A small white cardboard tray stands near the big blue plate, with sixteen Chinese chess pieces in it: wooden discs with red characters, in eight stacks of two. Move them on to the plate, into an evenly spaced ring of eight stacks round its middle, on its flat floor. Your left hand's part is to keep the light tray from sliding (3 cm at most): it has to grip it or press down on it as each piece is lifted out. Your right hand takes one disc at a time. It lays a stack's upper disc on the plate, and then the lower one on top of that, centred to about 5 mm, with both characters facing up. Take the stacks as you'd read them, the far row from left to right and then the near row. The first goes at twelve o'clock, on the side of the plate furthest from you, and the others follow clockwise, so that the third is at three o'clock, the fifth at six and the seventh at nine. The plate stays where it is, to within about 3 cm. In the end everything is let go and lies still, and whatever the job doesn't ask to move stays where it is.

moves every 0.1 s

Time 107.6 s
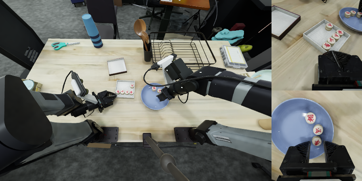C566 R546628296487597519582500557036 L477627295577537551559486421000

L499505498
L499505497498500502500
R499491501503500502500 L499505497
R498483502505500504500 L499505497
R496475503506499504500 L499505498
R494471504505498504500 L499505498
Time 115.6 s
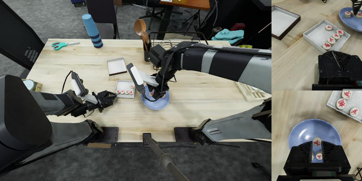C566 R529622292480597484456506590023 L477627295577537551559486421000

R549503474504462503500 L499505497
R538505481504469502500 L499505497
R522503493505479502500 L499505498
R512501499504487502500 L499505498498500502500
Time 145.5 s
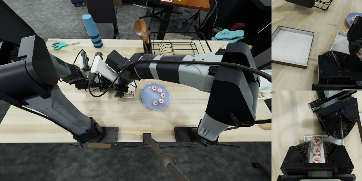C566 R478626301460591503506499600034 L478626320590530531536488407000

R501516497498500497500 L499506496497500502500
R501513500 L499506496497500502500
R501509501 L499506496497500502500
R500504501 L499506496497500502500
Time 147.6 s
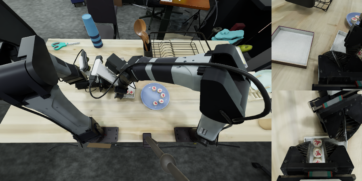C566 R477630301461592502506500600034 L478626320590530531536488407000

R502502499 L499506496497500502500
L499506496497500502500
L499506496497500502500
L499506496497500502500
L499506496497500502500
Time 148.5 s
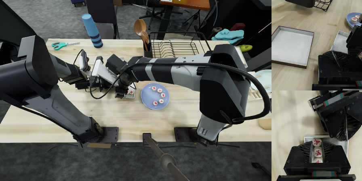C566 R478631301462592502506501600023 L478626320590530531536488407000

R499499500500500500494 L499506496497500502500
R499499500500500500494 L499506496497500502500
R498487502502500502504 L499506496497500502500
R496476503503500505500 L499506496497500502500
R495468504504500506500 L499506496497500502500
R494460504505500508500 L499506496497500502500
R502453502506499509500 L499506496497500502500
R510451499506497509500 L499506496498500502500
R530458491504494507500 L499506496498500502500
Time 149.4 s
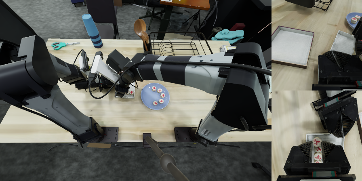C566 R479622300458590505505497600023 L478626320590530531536488407000

R546466486503491504500 L499506496497500502500
R565476480501488502500 L499506495497500502500
R572480477500485502500 L499506496497500502500
R576485473499482502500 L499506496497500502500
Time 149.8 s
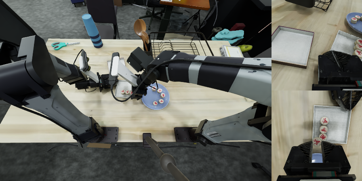C566 R503618293461592499498500600023 L478626320590530531536488407000

R574489472500481502500 L499506496497500502500
R566495473501481503500 L499506496497500502500
R559500475502481503500 L499506496497500502500
R543504481502483504500 L499506496497500502500
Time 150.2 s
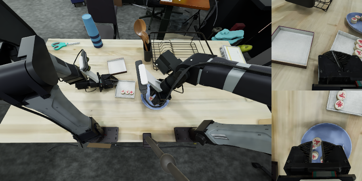C566 R528620285465593491486504599023 L478626320590530531536488407000

R531505485502485504500 L499506496497500502500
R514503491502489505500 L499506496498500502500
R505500494502492505500 L499506496498500502500
R498496496502495505500 L499506496497500502500
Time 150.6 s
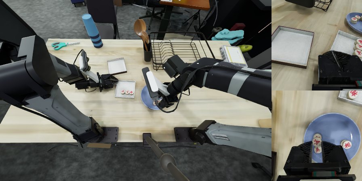C566 R534623283467594488477505597023 L478626320590530531536488407000

R496494498502497505500 L499506495497500502500
R496493499502498506500 L499506495497500502500
R496493499502498505500 L499506496497500502500
R496492499501498505500 L499506496497500502500
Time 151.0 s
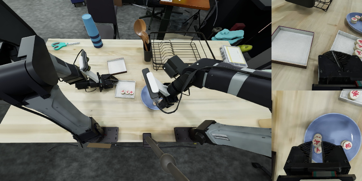C566 R534623282467593488476504597023 L478626320590530531536488407000

R496492500501499505500 L499506496497500502500
R497493500501499505500 L499506496497500502500
R498496499501499503500 L499506496497500502500
R499498499 L499506496498500502500
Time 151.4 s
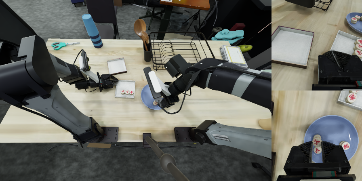C566 R533621282463592489474502597023 L478626320590530531536488407000

L499506496498500502500
L499506496497500502500
L499506495497500502500
R499505501 L499506496497500502500
R499509501 L499506496497500502500
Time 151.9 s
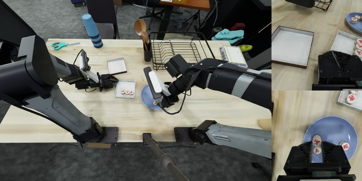C566 R533621283462592489474501597023 L478626320590530531536488407000

R500514500 L499506496497500502500
R501517498 L499506496497500502500
R501516497497501498500 L499506496497500502500
R502513497497501498500 L499506496497500502500
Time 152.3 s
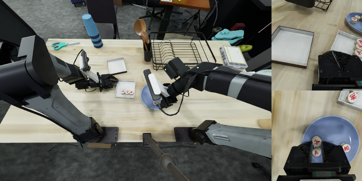C566 R533625283461592490474500597023 L478626320590530531536488407000

R501509498 L499506496497500502500
R501507498 L499506496497500502500
R501506498 L499506496498500502500
R501505498 L499506496498500502500
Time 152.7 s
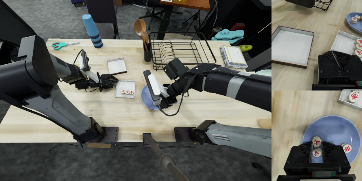C566 R533626283462592490474500597023 L478626320590530531536488407000

R501505498 L499506496497500502500
R501504499 L499506495497500502500
R500504499 L499506496497500502500
R500502499 L499506496497500502500
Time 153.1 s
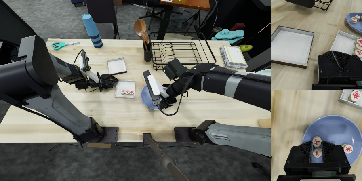C566 R533627282462592489474502597023 L478626320590530531536488407000

L499506496497500502500
L499506496497500502500
R500500500500500500515 L499506496497500502500
R500500500500500500515 L499506496497500502500
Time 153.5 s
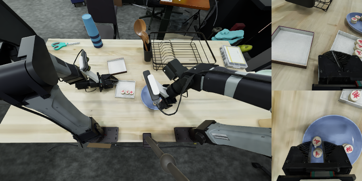C566 R533627282462592488475502597028 L478626320590530531536488407000

R500500500500500500509 L499506496497500502500
L499506496497500502500
L499506496498500502500
L499506496498500502500
R500493501503499501500 L499506496497500502500
R499485501505499503500 L499506495497500502500
R498477502506500503500 L499506496497500502500
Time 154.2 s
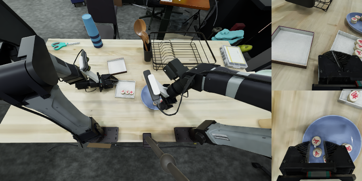C566 R533626283462592489475501597037 L478626320590530531536488407000

R496472503506500503500 L499506496497500502500
R482474510504503501500 L499506496497500502500
R466475518504505500500 L499506496497500502500
R448481526503510499500 L499506496497500502500
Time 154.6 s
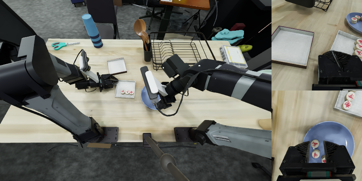C566 R527620284460591492476498597037 L478626320590530531536488407000

R438491530502514496500 L499506496497500502500
R430496534501518495500 L499506496497500502500
R426497537501520495500 L499506496498500502500
R429499537501521495500 L499506496498500502500
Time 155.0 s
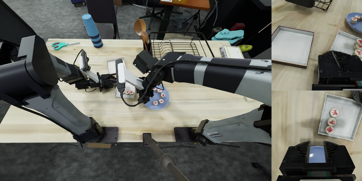C566 R504621292465593494487501599037 L478626320590530531536488407000

R433502536502520496500 L499506496497500502500
R448504530502517497500 L499506495497500502500
R461506524502514497500 L499506496497500502500
R479503517503510498500 L499506496497500502500
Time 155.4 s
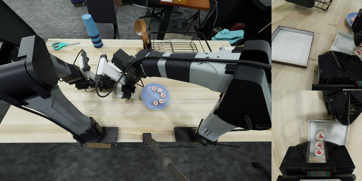C566 R487625299468595498502503600037 L478626320590530531536488407000

R488501511504506499500 L499506496497500502500
R493496509504503500500 L499506496497500502500
R493495508504501501500 L499506496497500502500
R494495507504501500500 L499506496497500502500
